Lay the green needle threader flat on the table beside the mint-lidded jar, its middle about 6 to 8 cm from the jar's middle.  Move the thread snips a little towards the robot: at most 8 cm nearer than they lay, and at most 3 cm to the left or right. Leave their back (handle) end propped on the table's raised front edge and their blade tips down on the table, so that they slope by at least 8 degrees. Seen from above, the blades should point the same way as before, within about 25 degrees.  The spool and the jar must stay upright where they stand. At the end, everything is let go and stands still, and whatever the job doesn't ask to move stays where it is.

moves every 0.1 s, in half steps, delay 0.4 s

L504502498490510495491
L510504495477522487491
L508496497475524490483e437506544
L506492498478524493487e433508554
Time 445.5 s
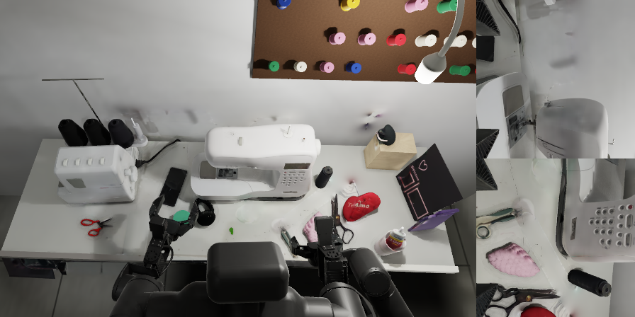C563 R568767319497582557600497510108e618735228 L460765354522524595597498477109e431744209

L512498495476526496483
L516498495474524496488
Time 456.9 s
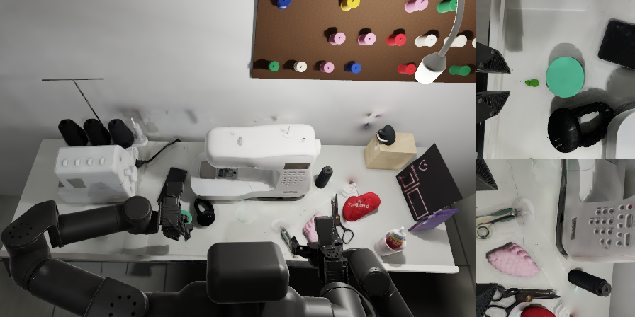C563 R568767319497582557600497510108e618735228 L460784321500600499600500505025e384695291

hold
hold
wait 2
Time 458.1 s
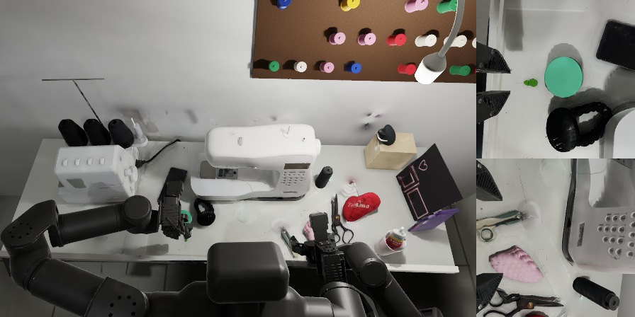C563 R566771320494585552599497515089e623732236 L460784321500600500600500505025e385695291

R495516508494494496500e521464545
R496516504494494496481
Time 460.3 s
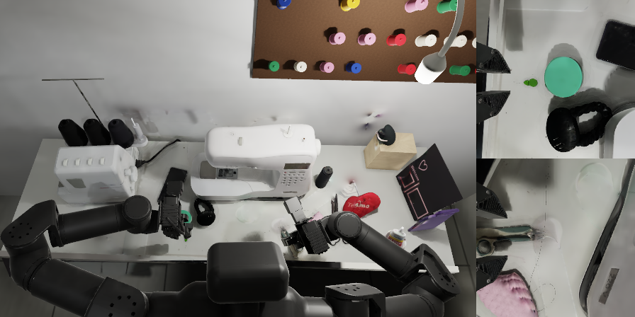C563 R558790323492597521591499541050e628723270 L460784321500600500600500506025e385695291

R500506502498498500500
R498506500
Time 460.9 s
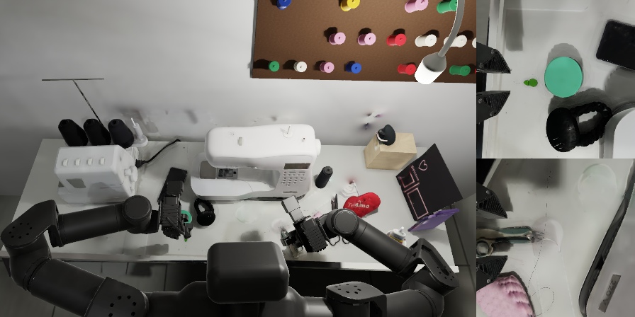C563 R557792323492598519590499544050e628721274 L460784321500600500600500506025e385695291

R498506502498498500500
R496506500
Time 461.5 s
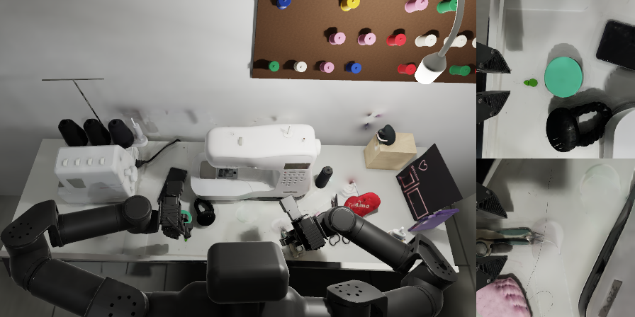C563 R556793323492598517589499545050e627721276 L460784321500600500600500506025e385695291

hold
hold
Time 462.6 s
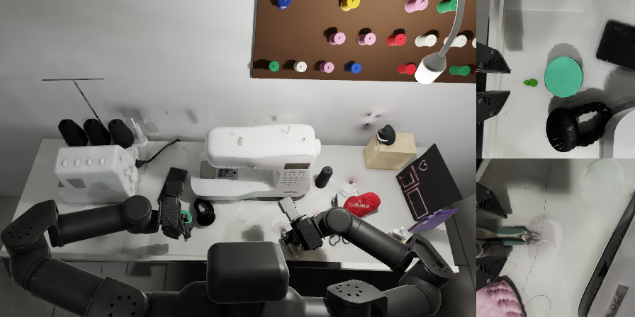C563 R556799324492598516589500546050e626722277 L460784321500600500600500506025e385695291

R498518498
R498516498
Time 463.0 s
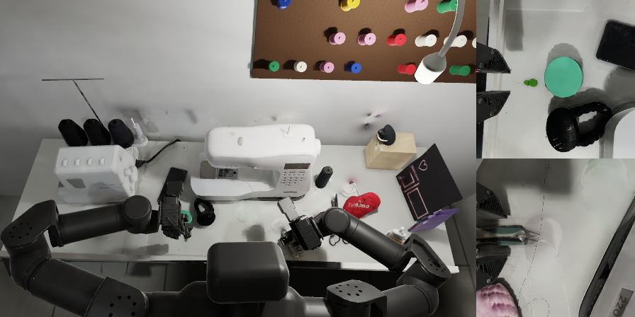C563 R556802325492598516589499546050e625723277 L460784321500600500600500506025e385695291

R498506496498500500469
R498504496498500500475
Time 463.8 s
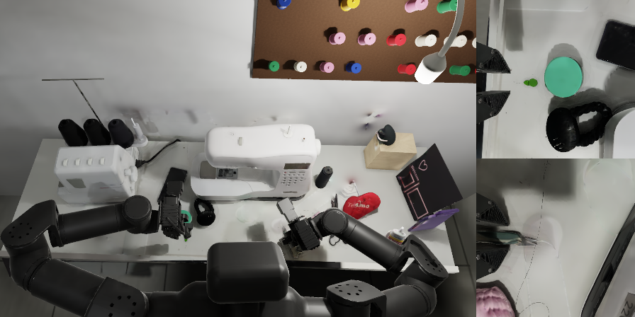C563 R556805325492598516589500546030e625725277 L460784321500600500600500506025e385695291

R502468506
R502476506
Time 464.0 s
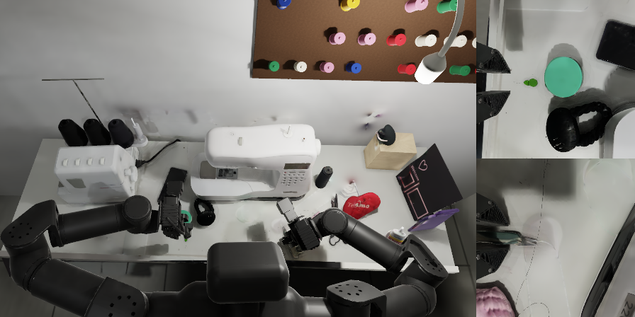C563 R555805325492599515589500546030e625725277 L460784321500600500600500506025e385695291

R503486508
R502494506
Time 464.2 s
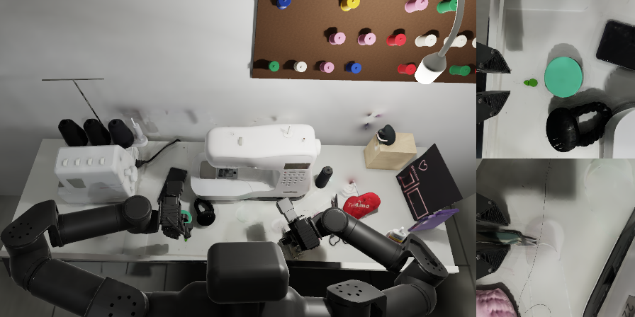C563 R555803324492599514589501546030e625724278 L460784321500600500600500506025e385695291

R502496506
R502496504
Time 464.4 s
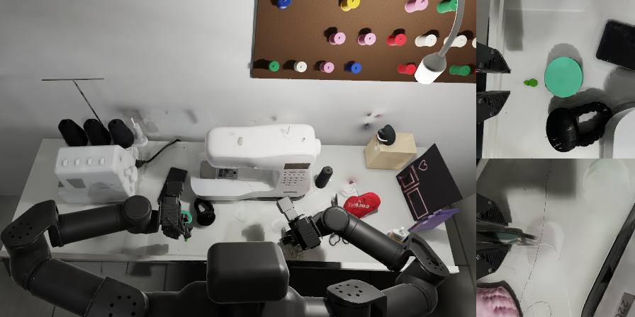C563 R555801324492599514589501546030e625723278 L460784321500600500600500506025e385695291

R502496504
R500496504
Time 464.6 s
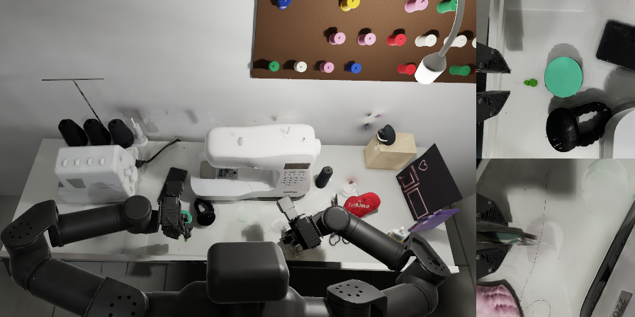C563 R555800324492599514589500546030e625723278 L460784321500600500600500506025e385695291

hold
hold
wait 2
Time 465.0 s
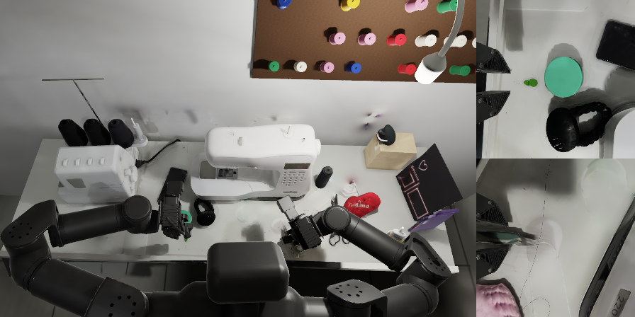C563 R555800325492599515589500546030e625723278 L460784321500600500600500506025e385695291

R499500492496500500490
R499502484490500501490
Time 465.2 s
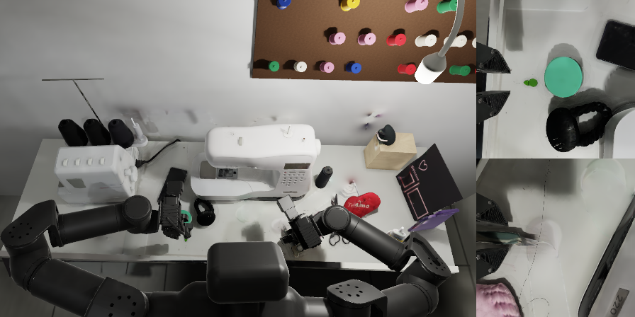C563 R555799325492599515589500546030e625723278 L460784321500600500600500506025e385695291

R501504482488500501490
R501504484488500501490
R501504484490498499490
R499504486492498499490
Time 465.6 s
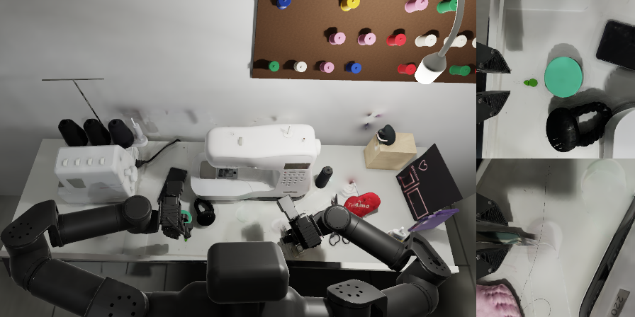C563 R555799324492599513589501546030e625723278 L460784321500600500600500506025e385695291

R497504486492500501490
R499506490492500501490e501488510
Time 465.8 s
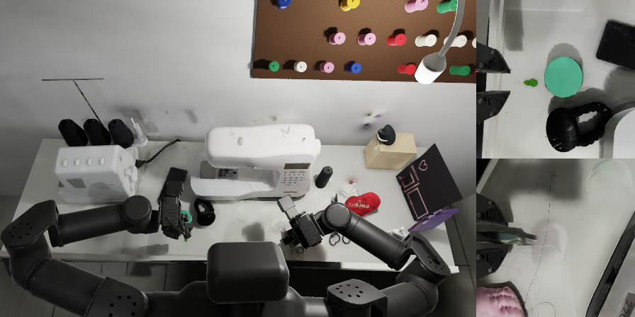C563 R555799322491599509589504545030e625722279 L460784321500600500600500506025e385695291

R499508492494500500490e501488512
R504508494496500498490
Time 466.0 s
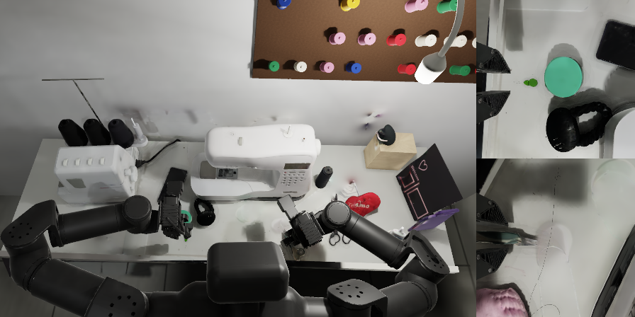C563 R555799321492599506589505546030e625722280 L460784321500600500600500506025e385695291

R503508492496500498490
R501508492494500500490
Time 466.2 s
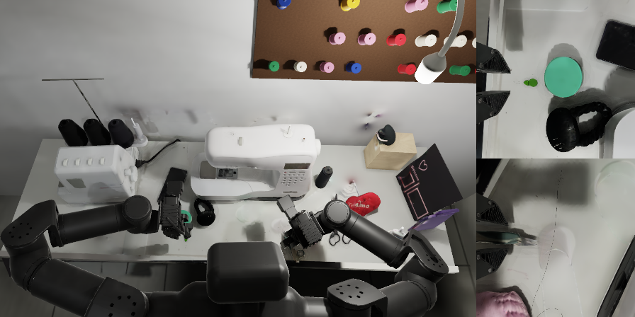C563 R555800319491600503589506546030e625722281 L460784321500600500600500506025e385695291

R500506494
R500506494
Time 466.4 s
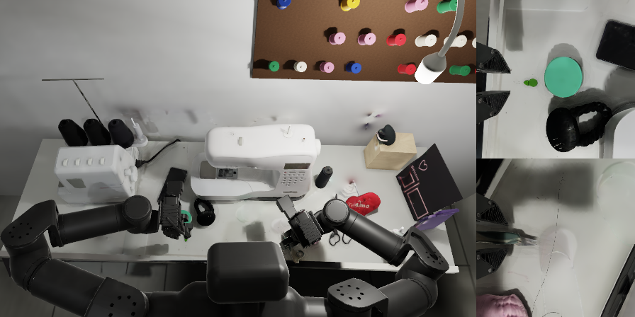C563 R555800319491600501589507546030e625721282 L460784321500600500600500506025e385695291

R500506494496498500490
R499508492e499492510
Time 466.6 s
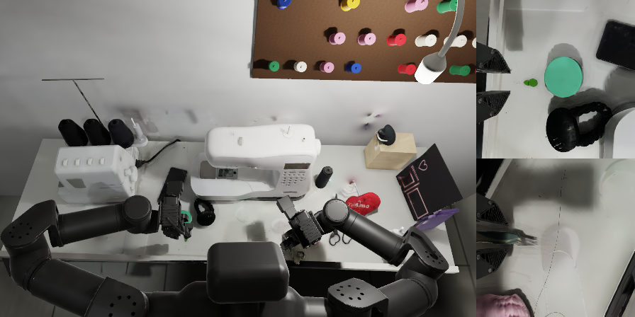C563 R555801318492600500589507545030e625721282 L460784321500600500600500506025e385695291

R498506494496500500490e499492510
R502504496
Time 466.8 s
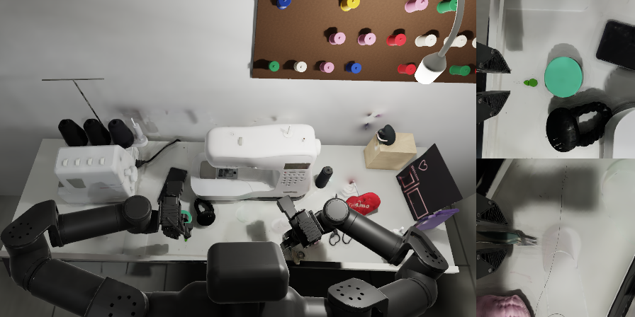C563 R555801318491600499589508545030e624721282 L460784321500600500600500506025e385695291

R502506494496500498490
R502508494
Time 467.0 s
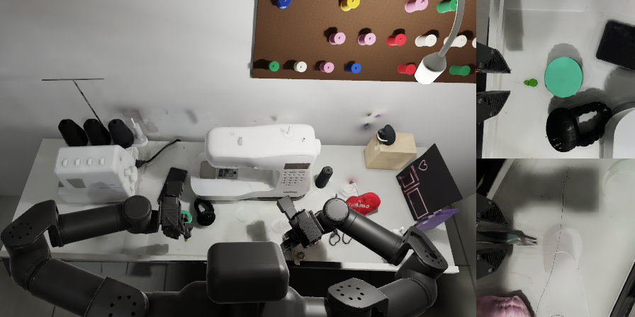C563 R555802317491600498589509545030e624721282 L460784321500600500600500506025e385695291

R500506496
R500506496
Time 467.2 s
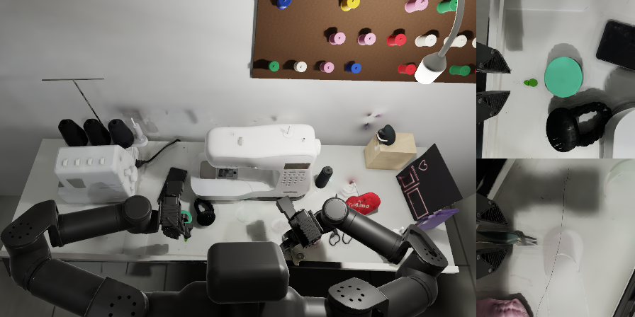C563 R555802317491600497589510545030e624720283 L460784321500600500600500506025e385695291

R500506496
R500508496
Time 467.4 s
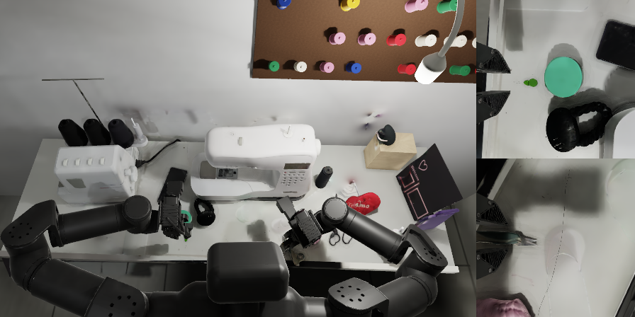C563 R555802317491600496589509545030e624720283 L460784321500600500600500506025e385695291

R500508494
R500506494
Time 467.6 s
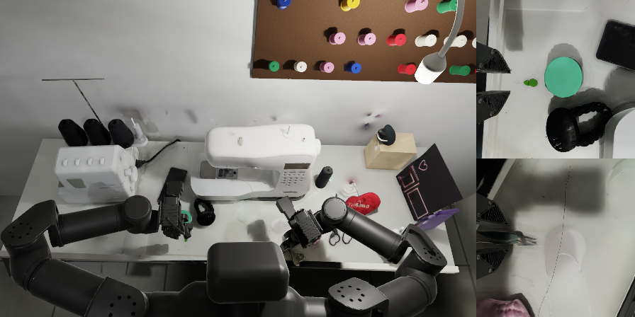C563 R555802317492600496589509545030e624721283 L460784321500600500600500506025e385695291

R498504494e500494506
R498502496e500494506
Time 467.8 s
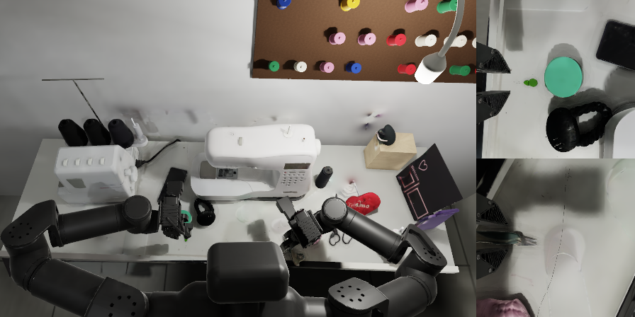C563 R555803317492600496589509545030e624721283 L460784321500600500600500506025e385695291

hold
hold
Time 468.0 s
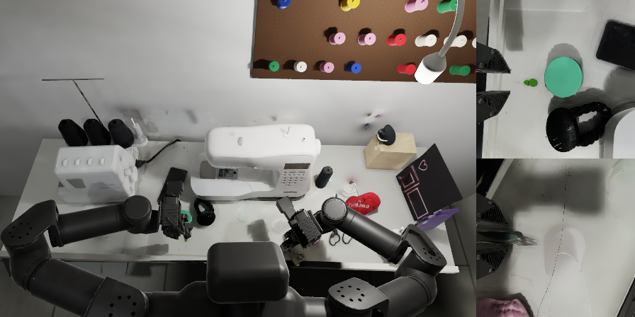C563 R555803317492600496589509545030e624721283 L460784321500600500600500506025e385695291

hold
hold
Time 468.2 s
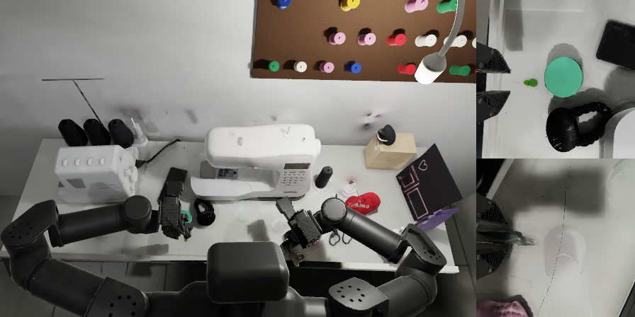C563 R555803317491600496589510545030e624720284 L460784321500600500600500506025e385695291

hold
R502502498498500500523
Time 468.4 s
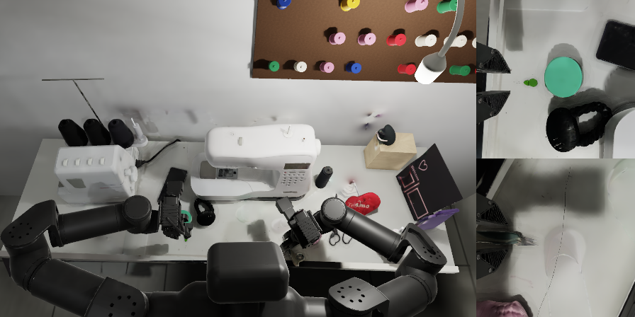C563 R555803317492600496589510545030e624720284 L460784321500600500600500506025e385695291

R502502498498500500523
R502500500500500500519
R500498502500500500508
hold
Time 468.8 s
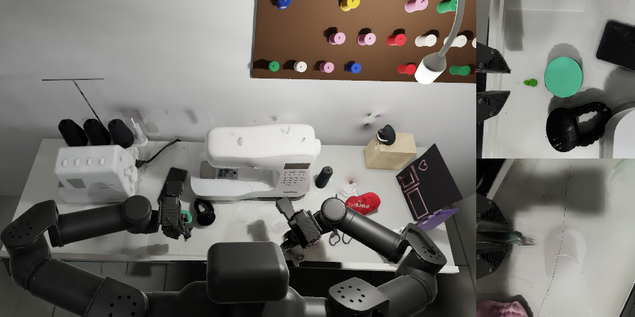C563 R555803316491600495589510545031e624720284 L460784321500600500600500506025e385695291

hold
hold
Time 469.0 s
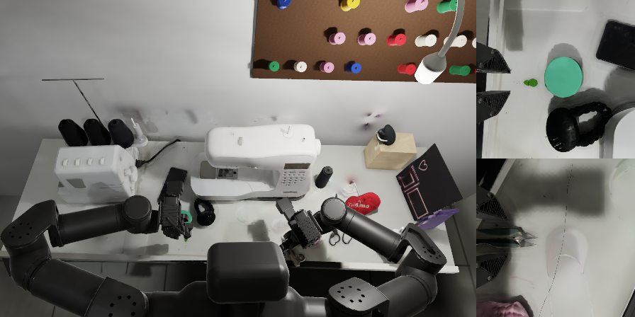C563 R555804316492600495589510545048e624720284 L460784321500600500600500506025e385695291

hold
R498488500
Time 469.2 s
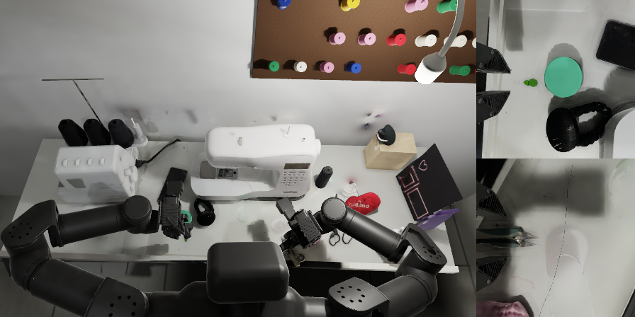C563 R555803316491600495589510545052e624720284 L460784321500600500600500506025e385695291

R498476500
R500470502
R502478502
R502490502
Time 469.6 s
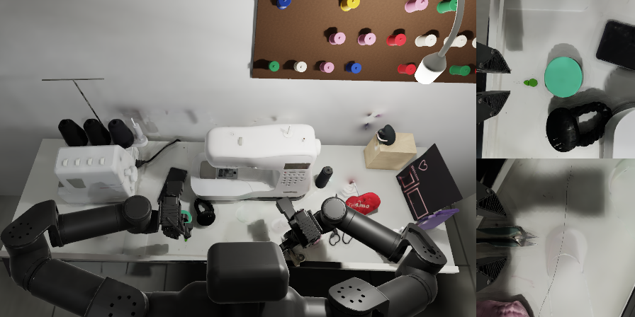C563 R555803316492599495589510545052e624720284 L460784321500600500600500506025e385695291

hold
hold
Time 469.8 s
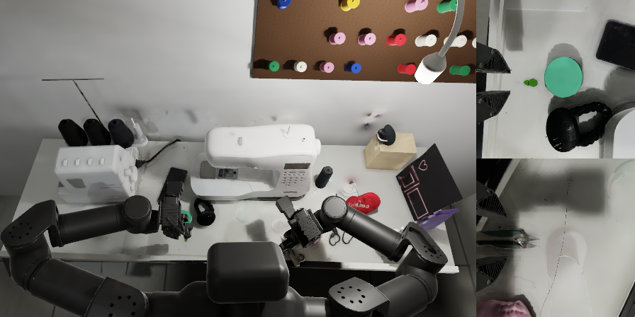C563 R555801316491599494589510545052e624719284 L460784321500600500600500506025e385695291

hold
R500480502e504488502
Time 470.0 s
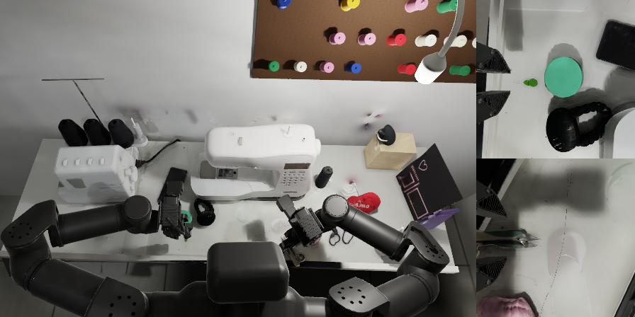C563 R555799316492599494589510545052e625718285 L460784321500600500600500506025e385695291

R498438504e513464509
R500406504e517444511
R504420506e516450507
R504462506e508474501
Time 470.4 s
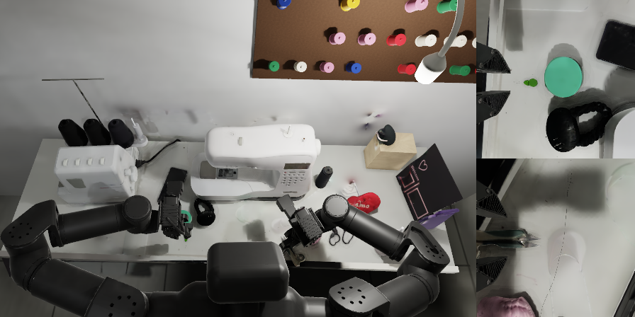C563 R555798316491599494589510545052e625717285 L460784321500600500600500506025e385695291

R502490502
hold
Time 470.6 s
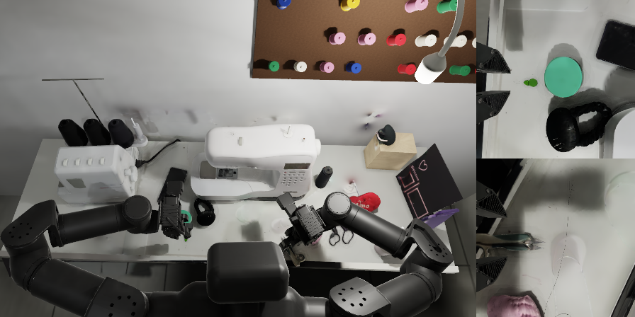C563 R555791316491599493589511545052e626714286 L460784321500600500600500506025e385695291

hold
hold
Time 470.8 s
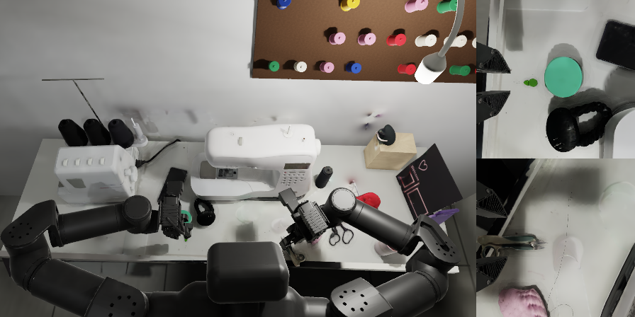C563 R555784316491599494589510545052e627710286 L460784321500600500600500506025e385695291

hold
hold
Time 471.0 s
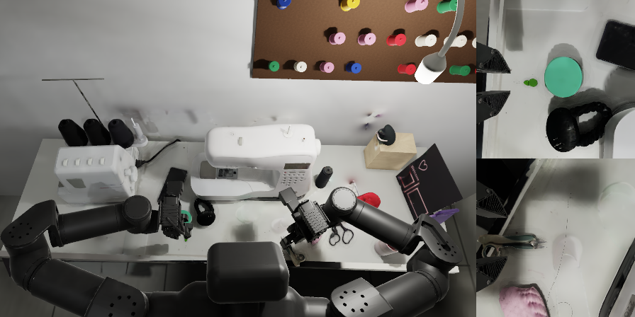C563 R555784316491599495589510545052e627709286 L460784321500600500600500506025e385695291

hold
hold
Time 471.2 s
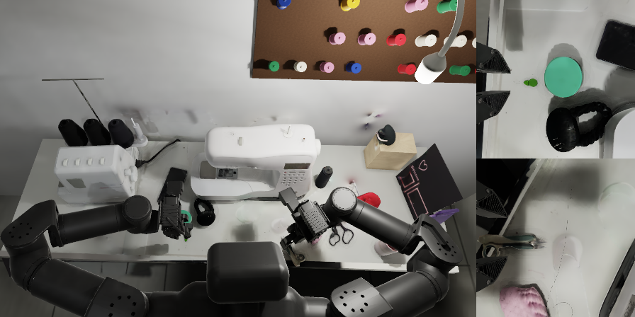C563 R555784316491599495589510545052e627709286 L460784321500600500600500506025e385695291

hold
hold
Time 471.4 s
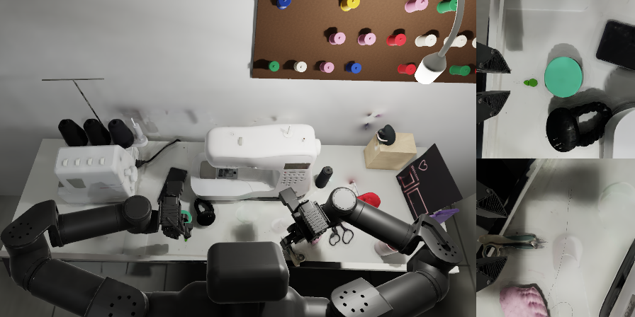C563 R555783316492599495589510545052e627709286 L460784321500600500600500506025e385695291

hold
hold
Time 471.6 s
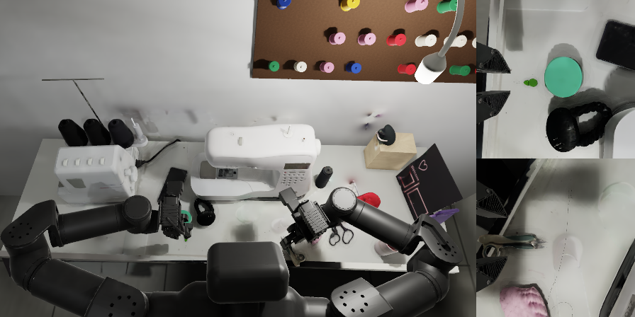C563 R555783316492599495589510545052e627709286 L460784321500600500600500506025e385695291

hold
hold
